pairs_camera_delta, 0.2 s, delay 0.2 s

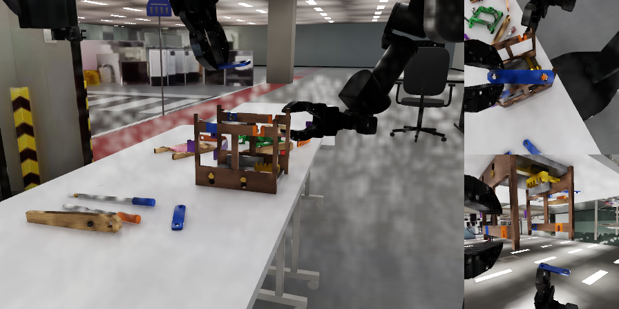R 142 -87 1006, -89 5 -46, 4 -98 -20, 43. L -34 -198 822, 32 86 41, -65 51 -57, 21. Camera 318, 0 -96 -27

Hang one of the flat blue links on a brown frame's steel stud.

R: position x=+0 y=+0 z=+0 rotation rx=-0.1 ry=+0.1 rz=+0.0 grip=+1 | L: position x=-10 y=-4 z=+14 rotation rx=-0.6 ry=-14.3 rz=-10.3 grip=-21
